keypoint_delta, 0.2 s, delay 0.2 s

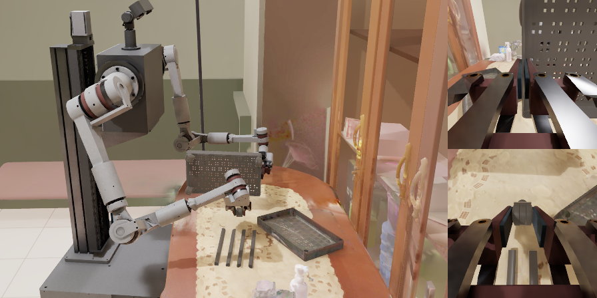R 56 827 1610, 9 74 67, 99 -4 -10, 25. L 139 739 1737, -11 0 -99, -99 0 11, 3. Camera 889, 0 34 94, 100 0 0

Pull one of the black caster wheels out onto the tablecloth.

R498537496479498501508502498 L500502502505501499496501500
